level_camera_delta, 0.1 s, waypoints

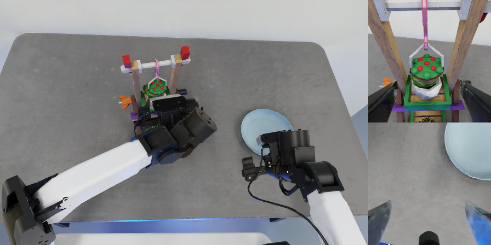R 267 676 247, -9 91 41, 98 0 22, 81. L -10 572 376, -23 38 90, 97 0 24, 70. Camera 842, 7 88 48, 100 -8 0

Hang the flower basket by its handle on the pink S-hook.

R500501500501500500501 L498498497500499500501
